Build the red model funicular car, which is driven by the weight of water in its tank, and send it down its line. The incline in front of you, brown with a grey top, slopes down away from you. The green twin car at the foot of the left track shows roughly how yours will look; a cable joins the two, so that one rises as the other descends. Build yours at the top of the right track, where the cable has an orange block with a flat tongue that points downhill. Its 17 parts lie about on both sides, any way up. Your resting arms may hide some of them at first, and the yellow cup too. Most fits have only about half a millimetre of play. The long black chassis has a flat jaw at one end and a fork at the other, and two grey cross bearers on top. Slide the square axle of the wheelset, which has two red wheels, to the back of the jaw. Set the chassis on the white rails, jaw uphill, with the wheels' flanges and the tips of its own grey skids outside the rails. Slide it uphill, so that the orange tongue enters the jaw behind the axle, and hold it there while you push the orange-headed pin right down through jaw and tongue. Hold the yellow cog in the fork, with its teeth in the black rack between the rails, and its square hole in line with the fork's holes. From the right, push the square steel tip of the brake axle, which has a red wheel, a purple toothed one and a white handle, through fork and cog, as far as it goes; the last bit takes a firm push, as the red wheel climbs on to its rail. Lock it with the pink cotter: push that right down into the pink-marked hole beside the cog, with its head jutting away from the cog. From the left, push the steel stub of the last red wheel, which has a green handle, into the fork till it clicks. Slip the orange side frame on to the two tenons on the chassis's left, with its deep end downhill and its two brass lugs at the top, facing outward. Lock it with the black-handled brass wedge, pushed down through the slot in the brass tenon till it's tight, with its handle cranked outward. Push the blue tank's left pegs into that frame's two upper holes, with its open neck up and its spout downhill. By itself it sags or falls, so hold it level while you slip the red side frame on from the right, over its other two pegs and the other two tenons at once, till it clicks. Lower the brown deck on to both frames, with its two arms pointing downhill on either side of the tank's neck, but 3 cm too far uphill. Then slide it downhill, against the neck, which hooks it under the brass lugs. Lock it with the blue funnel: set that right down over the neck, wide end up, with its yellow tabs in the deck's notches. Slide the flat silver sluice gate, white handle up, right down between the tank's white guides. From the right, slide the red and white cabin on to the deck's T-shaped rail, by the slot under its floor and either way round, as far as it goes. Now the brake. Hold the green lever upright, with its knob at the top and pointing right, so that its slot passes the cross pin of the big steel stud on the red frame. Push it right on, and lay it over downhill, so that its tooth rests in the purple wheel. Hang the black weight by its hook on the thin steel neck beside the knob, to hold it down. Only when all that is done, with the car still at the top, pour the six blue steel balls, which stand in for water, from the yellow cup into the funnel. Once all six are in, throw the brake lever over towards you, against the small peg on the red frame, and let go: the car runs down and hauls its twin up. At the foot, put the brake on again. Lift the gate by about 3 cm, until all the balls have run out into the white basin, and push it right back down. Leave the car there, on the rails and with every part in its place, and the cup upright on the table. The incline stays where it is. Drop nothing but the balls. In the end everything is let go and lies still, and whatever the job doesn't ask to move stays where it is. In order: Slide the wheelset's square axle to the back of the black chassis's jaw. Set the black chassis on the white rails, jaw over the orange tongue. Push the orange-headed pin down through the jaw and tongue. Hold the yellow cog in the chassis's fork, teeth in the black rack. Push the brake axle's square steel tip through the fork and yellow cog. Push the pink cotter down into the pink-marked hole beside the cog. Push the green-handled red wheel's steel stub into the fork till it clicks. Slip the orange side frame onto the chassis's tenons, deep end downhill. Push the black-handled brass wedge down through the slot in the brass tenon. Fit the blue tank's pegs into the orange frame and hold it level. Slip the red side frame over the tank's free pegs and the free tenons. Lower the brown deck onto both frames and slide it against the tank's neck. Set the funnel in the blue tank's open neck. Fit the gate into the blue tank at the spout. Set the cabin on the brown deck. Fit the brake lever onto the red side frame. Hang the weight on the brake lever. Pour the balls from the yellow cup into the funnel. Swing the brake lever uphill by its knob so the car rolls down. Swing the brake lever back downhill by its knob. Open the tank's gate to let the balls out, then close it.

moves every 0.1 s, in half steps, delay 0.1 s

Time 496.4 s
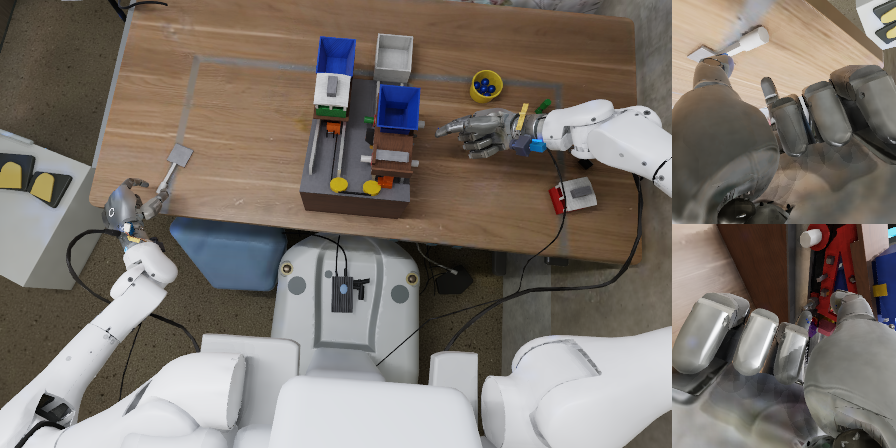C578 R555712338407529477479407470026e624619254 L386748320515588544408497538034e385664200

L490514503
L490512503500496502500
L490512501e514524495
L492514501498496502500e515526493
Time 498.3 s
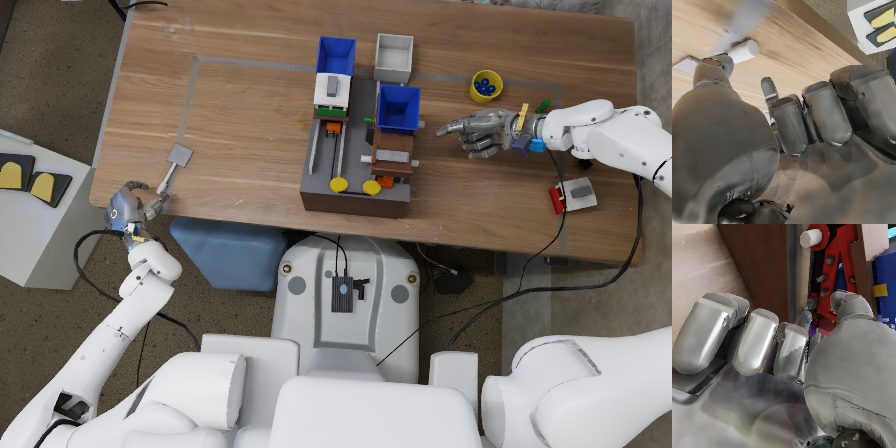C578 R555712338407529477479407470026e624619254 L383753320512589544406496534035e389671199

L505520514
L505514516
L505512516e515526505
L505514514e516528502
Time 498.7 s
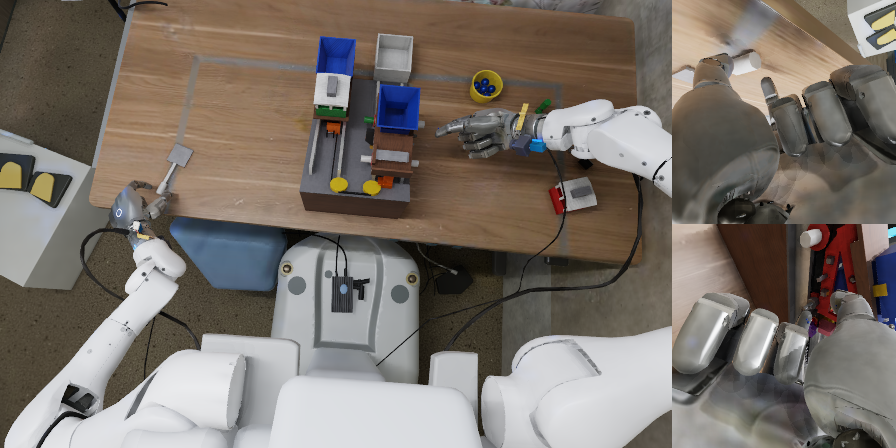C578 R555712338407529477479407470026e624619254 L384757322512589544406496535035e389674201

L505514510
L503512508
L503508508
L503506508
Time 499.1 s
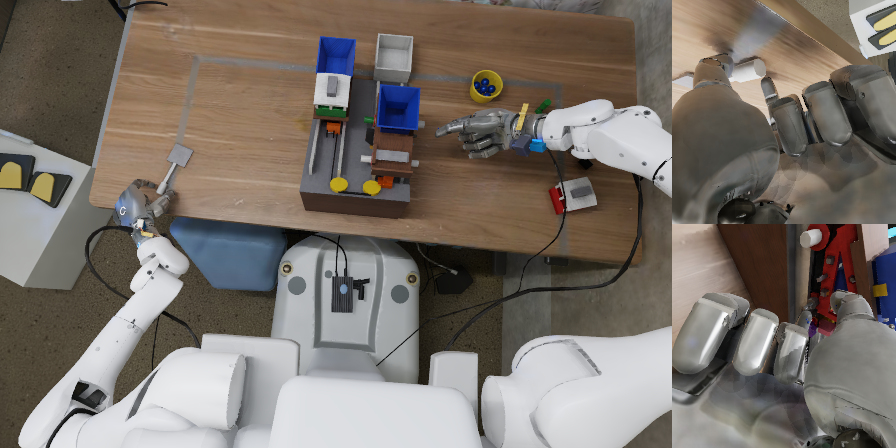C578 R555712338407529477479407470026e624619254 L385759324512589544406496534035e391677202

L503506506
L503506506e510516499
L502504504e510514499
L502504502
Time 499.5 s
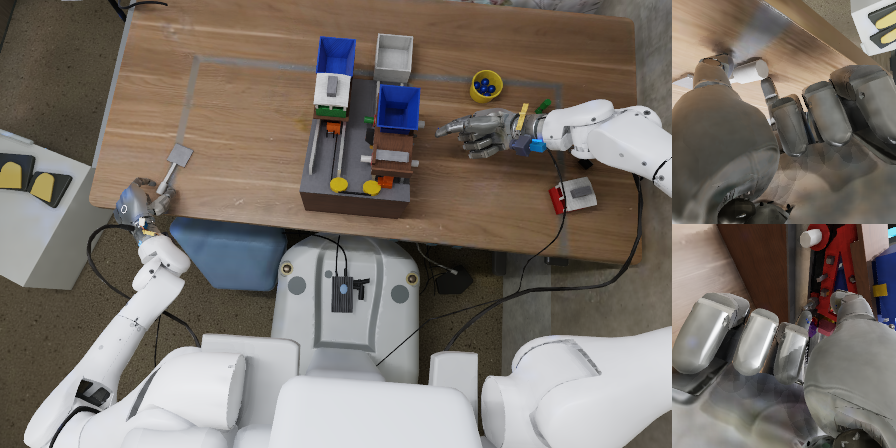C578 R555712338407529477479407470026e624619254 L385760325512589544406495535035e392679202

L502504500
L502504500
L502504498
L502504498
L502504498
L502504498
L502504498
L502504498
L502504500
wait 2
L502504498
L502504498498498498464
L502504498498498498464
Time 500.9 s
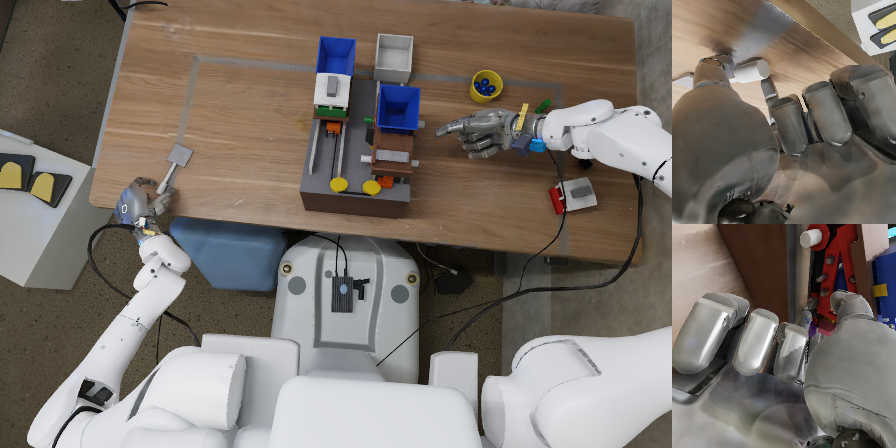C578 R555712338407529477479407470026e624619254 L385760325512589544406496534024e393679202

L496502498500498500490
L498502498500500500490
L498502498500500500490
L498488498
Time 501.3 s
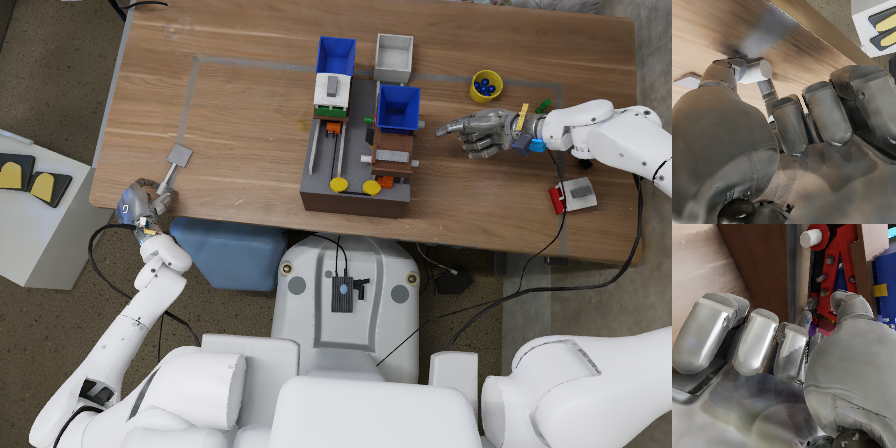C578 R555712338407529477479407470026e624619254 L386760325512589544406496534014e393680202

L498472498
L498460500
L496452504
L498468504
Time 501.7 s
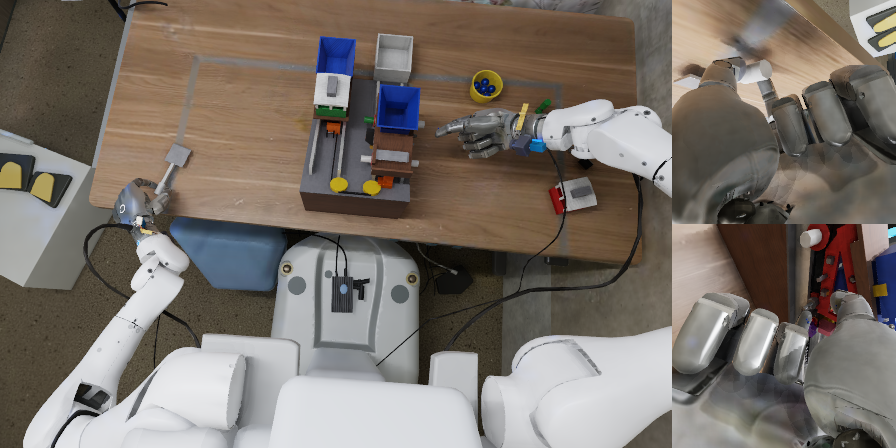C578 R555712338407529477479407470026e624619254 L385756324513589544406497533014e392678201

L498484504
L498494504
L498494504
L498494504
L498494504
L498492504
L498494502
